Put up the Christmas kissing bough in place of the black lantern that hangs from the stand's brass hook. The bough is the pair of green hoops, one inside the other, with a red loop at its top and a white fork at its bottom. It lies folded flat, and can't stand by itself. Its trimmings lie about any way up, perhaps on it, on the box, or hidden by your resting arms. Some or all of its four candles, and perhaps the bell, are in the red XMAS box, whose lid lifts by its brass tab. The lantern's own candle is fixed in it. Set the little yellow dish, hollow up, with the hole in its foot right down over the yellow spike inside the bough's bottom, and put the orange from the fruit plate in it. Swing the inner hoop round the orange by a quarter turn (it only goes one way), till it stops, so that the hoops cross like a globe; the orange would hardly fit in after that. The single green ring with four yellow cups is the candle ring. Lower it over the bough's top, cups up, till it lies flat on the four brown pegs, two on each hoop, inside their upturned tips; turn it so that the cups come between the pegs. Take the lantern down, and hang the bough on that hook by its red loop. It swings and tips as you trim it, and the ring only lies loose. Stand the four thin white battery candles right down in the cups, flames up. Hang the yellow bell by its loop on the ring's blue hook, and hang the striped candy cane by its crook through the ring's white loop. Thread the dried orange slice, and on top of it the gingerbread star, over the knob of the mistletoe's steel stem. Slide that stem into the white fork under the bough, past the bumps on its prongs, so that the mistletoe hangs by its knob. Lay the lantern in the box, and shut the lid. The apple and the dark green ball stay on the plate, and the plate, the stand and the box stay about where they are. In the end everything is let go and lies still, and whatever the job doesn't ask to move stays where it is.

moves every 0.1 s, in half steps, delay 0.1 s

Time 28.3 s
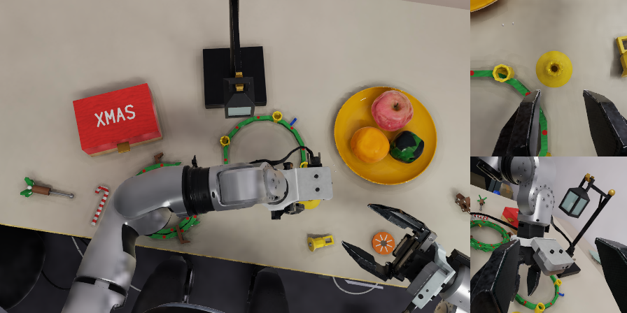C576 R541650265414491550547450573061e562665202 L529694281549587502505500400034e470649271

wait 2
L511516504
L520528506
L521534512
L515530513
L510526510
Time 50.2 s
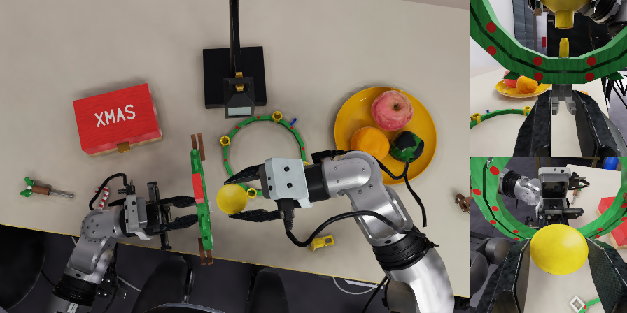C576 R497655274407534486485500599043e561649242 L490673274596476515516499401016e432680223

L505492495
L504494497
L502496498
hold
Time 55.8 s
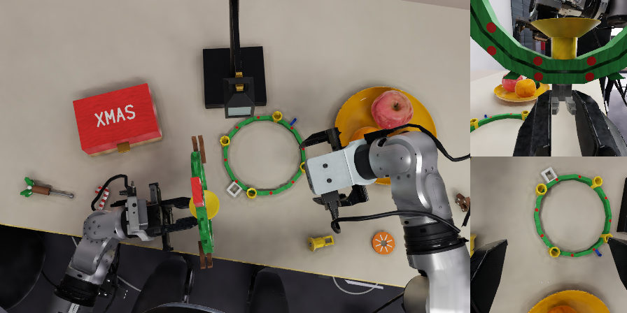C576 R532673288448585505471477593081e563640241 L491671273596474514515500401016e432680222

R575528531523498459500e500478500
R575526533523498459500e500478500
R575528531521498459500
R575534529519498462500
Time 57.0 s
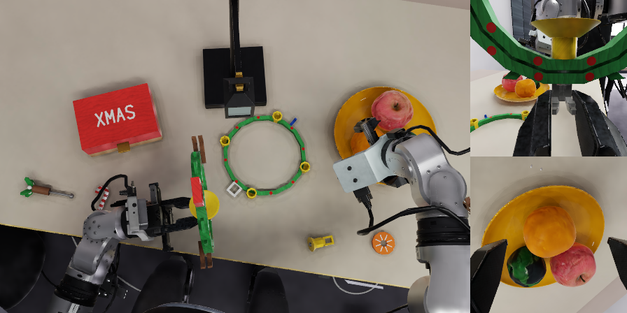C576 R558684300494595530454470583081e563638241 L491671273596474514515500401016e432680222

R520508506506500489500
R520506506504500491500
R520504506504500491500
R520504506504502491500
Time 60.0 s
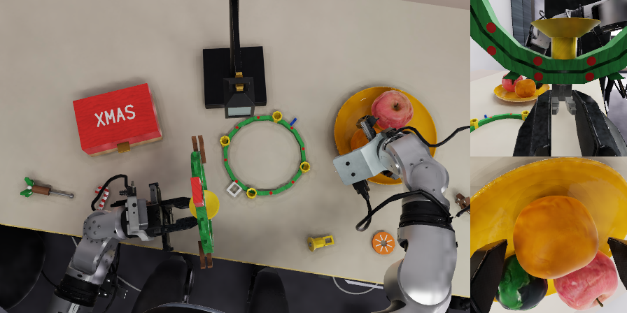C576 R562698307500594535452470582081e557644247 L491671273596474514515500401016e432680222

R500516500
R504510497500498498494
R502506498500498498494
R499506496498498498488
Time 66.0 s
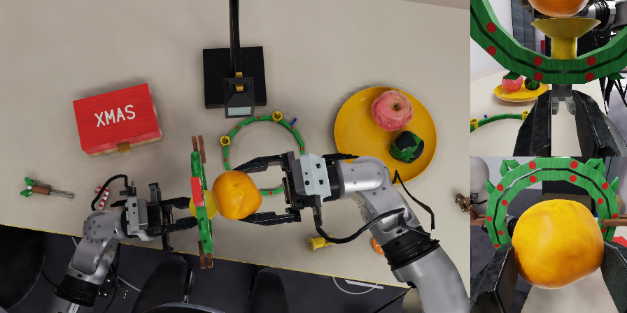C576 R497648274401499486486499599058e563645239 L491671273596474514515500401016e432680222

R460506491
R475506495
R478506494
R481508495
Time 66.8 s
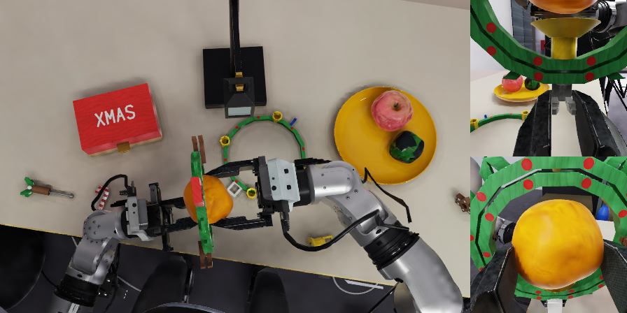C576 R489649273401500486486500599058e561647241 L491671273596474514515500401016e432680222

R495516497
R495516497
R496512499
R498506498
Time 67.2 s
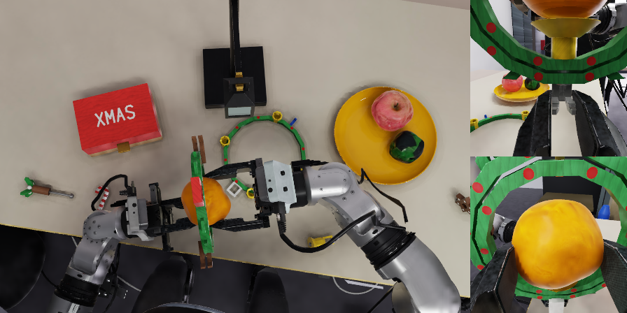C576 R489651273401500486486499599058e561647242 L491671273596474514515500401016e432680222

R498504498
R498504498
R498504498
R498504500
hold
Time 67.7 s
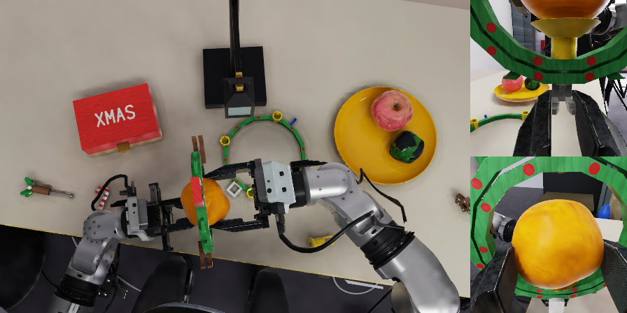C576 R489651272401501486486499599058e561647242 L491671273596474514515500401016e432680222

hold
hold
hold
R500500498500500500517
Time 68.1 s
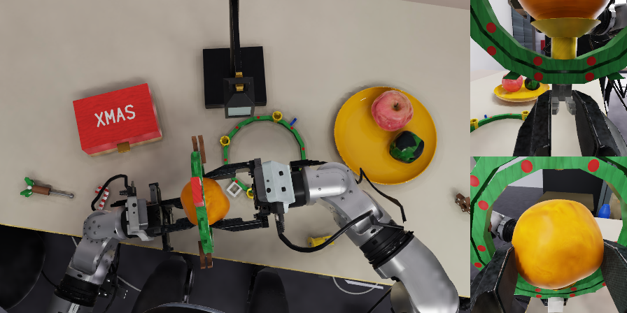C576 R489651273401501486486499599058e561648242 L491671273596474514515500401016e432680222

R500500500500500500517
R500500498500500500511
hold
hold
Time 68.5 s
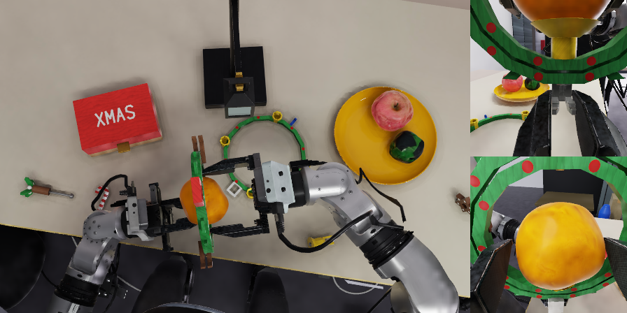C576 R488651272401501485485499599074e561647242 L491671273596474514515500401016e432680222

hold
hold
R529500505
R559500509
R572498503500498500500
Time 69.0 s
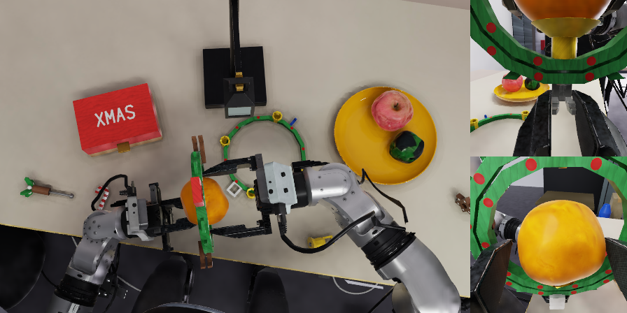C576 R493652273401502486486500599074e562647240 L491671273596474514515500401016e432680222

R565494490500496500500
R542494474502492498460
R522494463502490498460
R504494457502488498460
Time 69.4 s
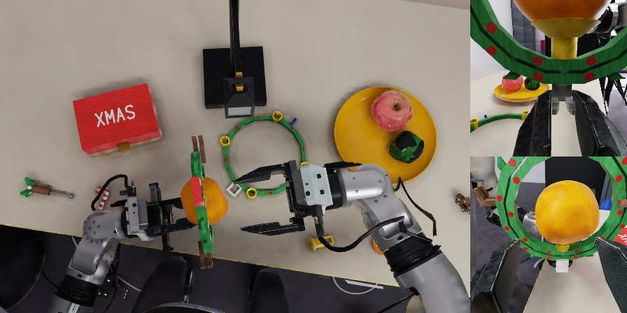C576 R501652269402505482482499598036e565644235 L491671273596474514515500401016e432680222

R500494455502490498460
R491496455501490496472
R488496456501490496489
R469498467501490494500
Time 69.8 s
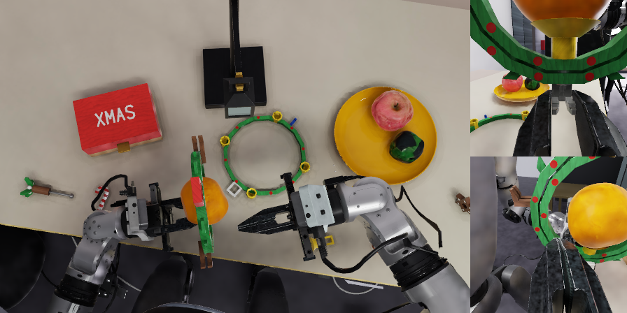C576 R500651261403507476476499597000e566643234 L491671273596474514515500401016e432680222

R455500480500492492500
R451502491501494494500
R457504496499496496500
R461504499
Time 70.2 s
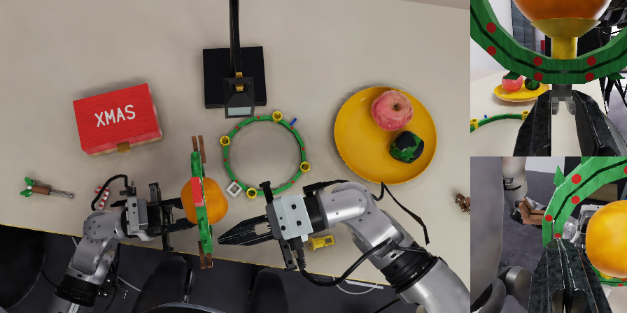C576 R492651259405510472472498596000e565643236 L491671273596474514515500401016e432680222

R462504501
R462504501
R462504501
R502504502
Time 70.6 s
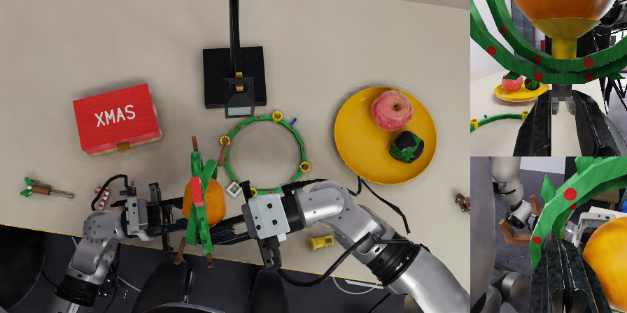C576 R486651259404510472472498596000e564644238 L491671273596474514515500401016e432680222

R543504502496500503500
R572502503e521508459
R574496504500500508500e519508460
R551494502511496494500 L493500507500492500490
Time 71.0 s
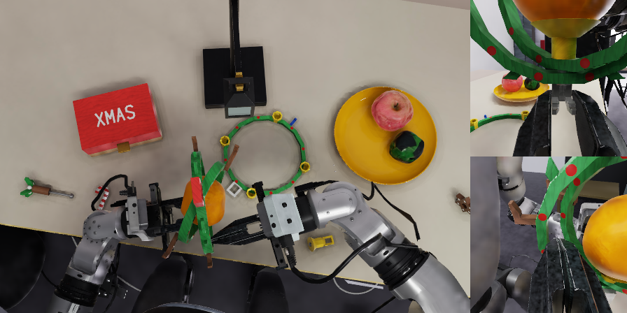C576 R497652260404509473472500596000e566643235 L491672273595474515515500401016e432680222

R529492503523494481500 L484500513500484500490
R514494501529492472500 L479500518500478500490
R513496504529492470500 L477498519502476500490
R509496504529492472500 L477500521502476500490
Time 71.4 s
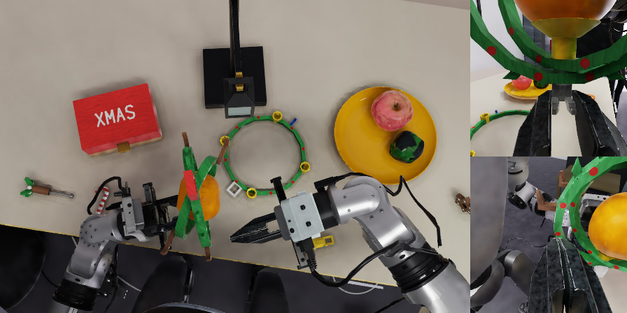C576 R499651260408525471468489594000e566640234 L488672275593474525525499403016e433680220

R505498505529494472500 L477500519502476500490
R499496504532494474500 L477500519502476502490
R495494505534494475500 L477498519502476502490
R495494507534494477500 L479498518502476502490
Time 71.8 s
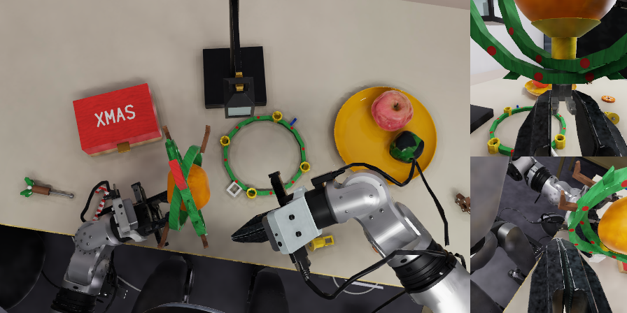C576 R499650260415545473460476588000e566635236 L484672279589474538539499408016e433680217

R496494509534494477500 L479498518502476500490
R494492511535494479500 L477500519500476500490
R494492511535494481500 L477500519500476502490
R488492514535494483500 L477500519500476502490
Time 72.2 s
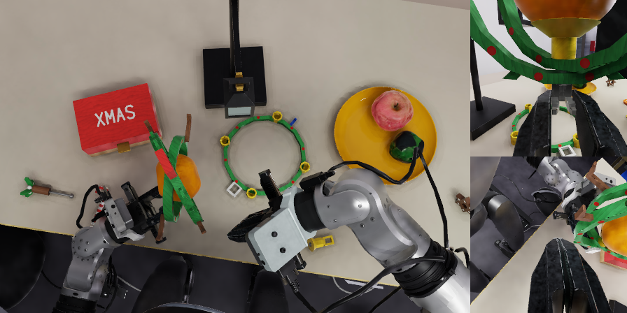C576 R498648261423561481451463579000e564631238 L480672282583474550552498414016e435680214

R483492517537496483500 L477500517502476502490
R479492520538496485500 L477500517502476502490
R479492520538496487500 L479500516502476502490
R479492520539496489500 L479498518502476502490
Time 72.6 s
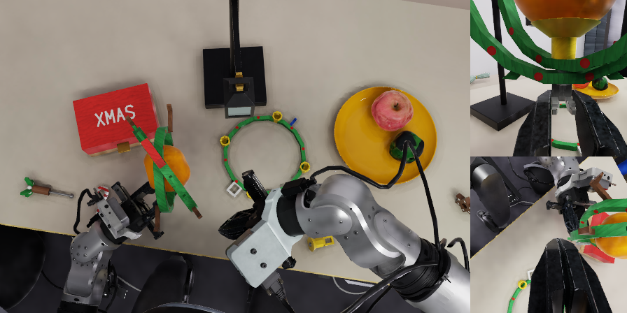C576 R494646263430571493444451567000e562628240 L476672286574474562563498423016e436680212

R479490520541496490500 L479500516500476502490
R476492525541494490500 L477500517500476502490
R471492530541494492500 L477500517500476502490
R466496537538494495500 L479500516500478500490
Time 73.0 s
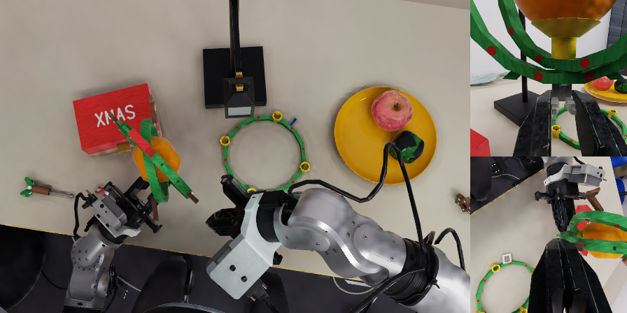C576 R490645266434575508437440549000e559625243 L472672289565474572574498433016e438681211

R469502540532498496500 L482500514500480502490
R473502538526498497500 L486502511500484502490
R485500529516502499500 L491502506500490502490
R486500525514502499500 L493502503500492502490
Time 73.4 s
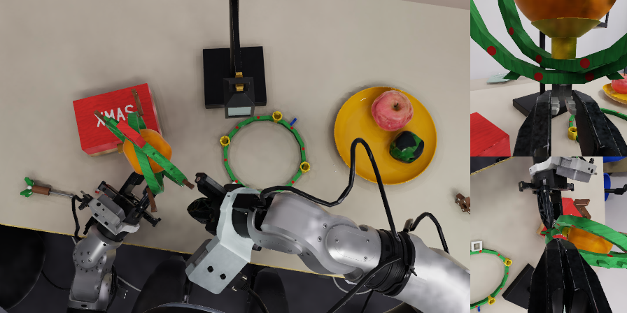C576 R485645271435574518434434536000e555624247 L470672292557474578581498441016e440681210

R486500523512500500500 L493502503500492502490
R484500521514500499500 L493502503500492502490
R486498521513500502500 L494500503500492500490
R487498519513500502500 L494500503500492500490
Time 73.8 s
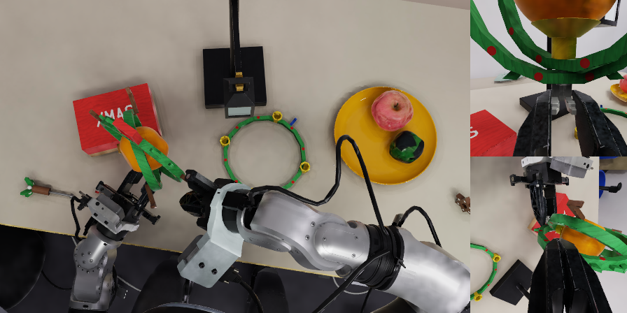C576 R482645273435573522434432531000e554624248 L468672293553474581583498444016e441682210

R487498519512500500500 L494500503500492502490
R487498519512500500500 L494500503500494502490
R493498516508502500500
R498498513
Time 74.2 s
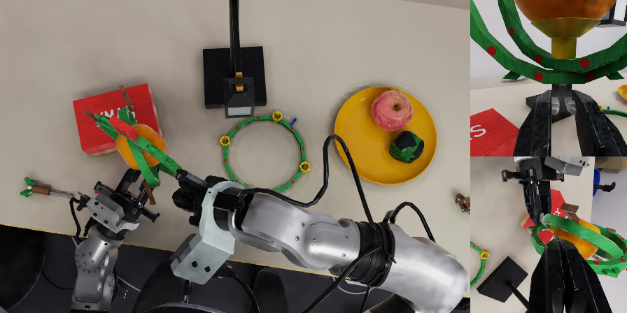C576 R480645274435571525433430525000e553624250 L467672293550474582585499448016e442682210

R500498510
R500498508
R500498508
R499498506
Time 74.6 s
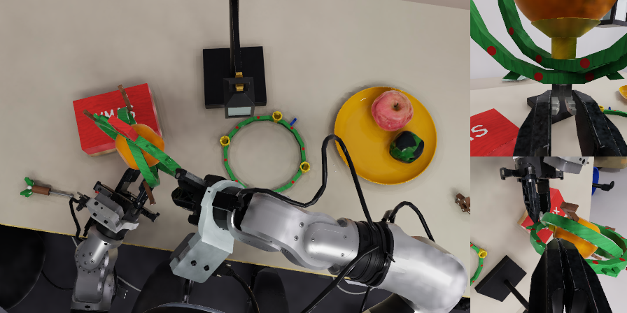C576 R480645274435571525433430525000e553624250 L467672293550474583585499448016e442682210

R501498506
R501500504
hold
hold
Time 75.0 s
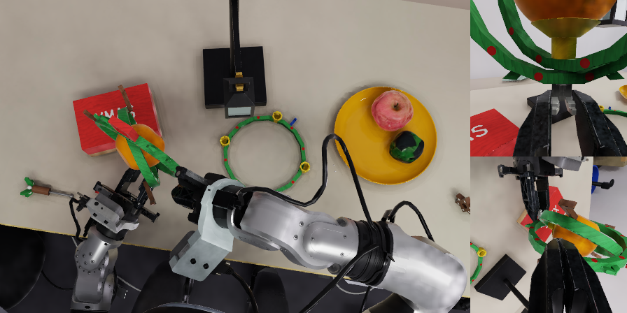C576 R480645275435571526434430525000e552624250 L467672293550474583585499448016e442682210

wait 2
R482516503
R467530506
R458534504
R462526503500502498500
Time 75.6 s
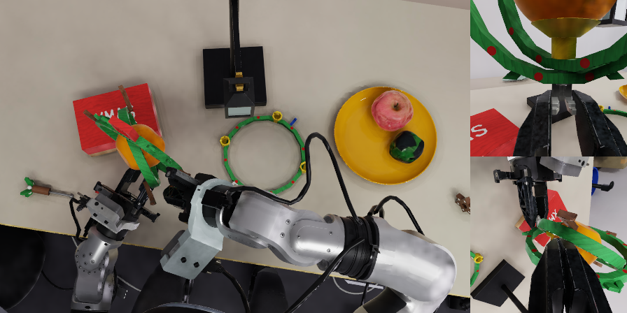C576 R475649275434571525434430525000e549625253 L467672293550474583585499448016e442682210

R463514499
R462504493500500500500
R462500495
R460498495500498500500
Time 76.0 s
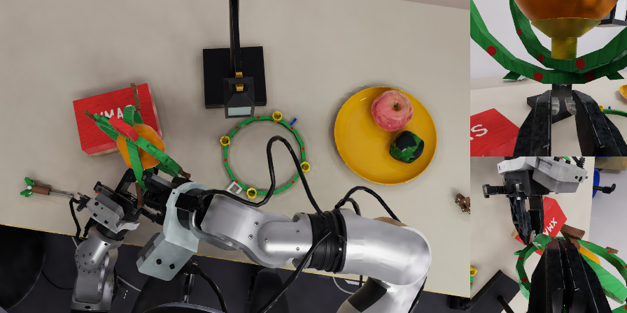C576 R468651274435572525433430525000e542625256 L467672293550474583585499448016e442682210

R460498502
R462498505
R475498507
R479496510
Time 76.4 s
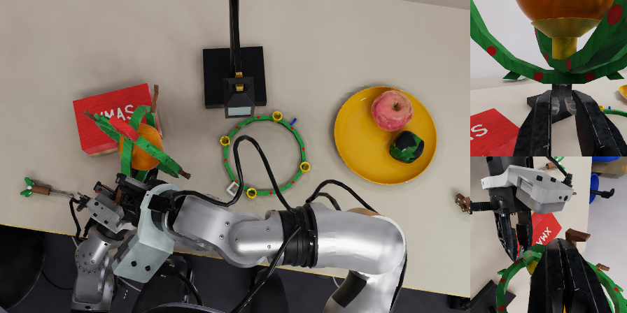C576 R461651274435572523432431525000e536624258 L467672293550474583585499448016e442682210

R481496510502500502500
R481496510
R485496507
R485496507
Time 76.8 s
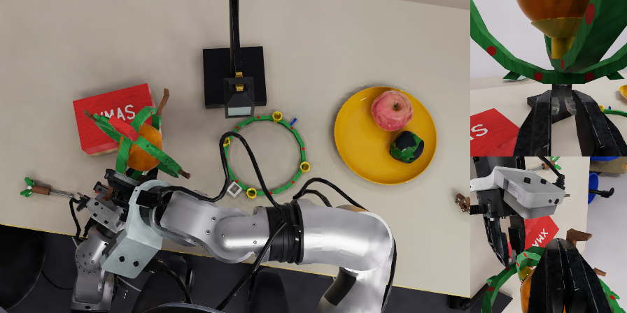C576 R458651275435572524433431525000e532624259 L467672293550474583585499448016e442682210

R483496507
R483496507502498502500
R489494506
R494494503
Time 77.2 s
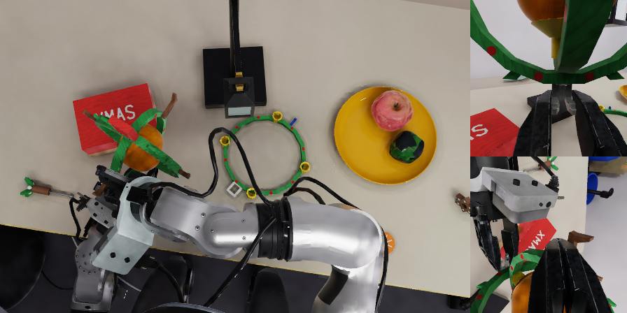C576 R456651276435572524433430525000e530624260 L467672293550474583585499448016e442682210

R498494500
R498494500
R498496500
R498496500
R498496500
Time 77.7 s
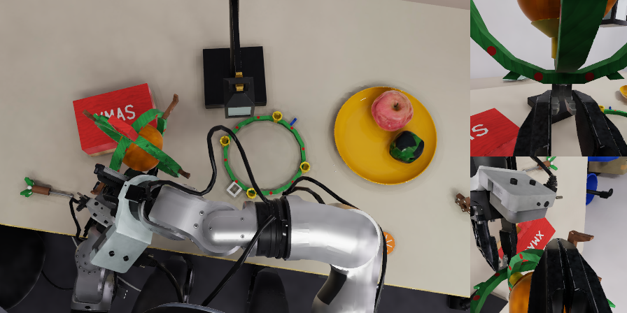C576 R455651277435572524432430525000e531623259 L467672293550474583586499448016e442682210

R498496500
R498496500
R498496500
R498496500
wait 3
R522482490
R547468479
R569472467493498507530
R576490459486498511530
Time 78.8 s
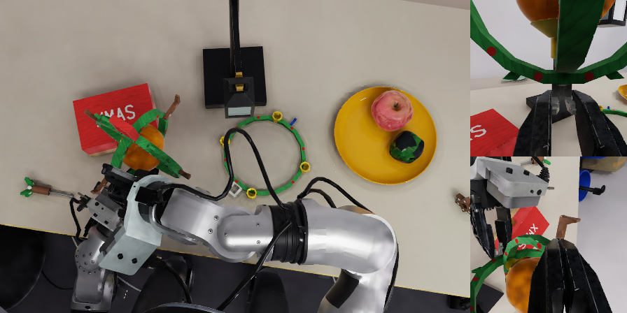C576 R462645276432568527436427523009e537623258 L468672293551474582585499447016e442682210

R555502467487496508521
R553504468486496513505
R562506470483498519500
R570508471482500522500
